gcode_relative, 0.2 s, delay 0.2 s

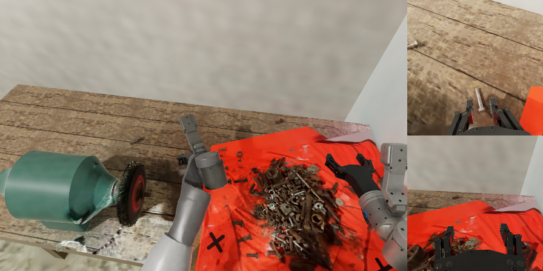R 576 -233 167, 96 13 -25, 14 -99 1, 72. L 622 203 36, 66 37 -66, 50 -87 0, 27. Camera 121 71 710, 66 10 -75, 15 -99 0

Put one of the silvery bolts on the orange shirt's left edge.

T2 G91 G1 X1.3 Y0.7 Z-6.6 A0.1 B0.0 C0.1 S28.0
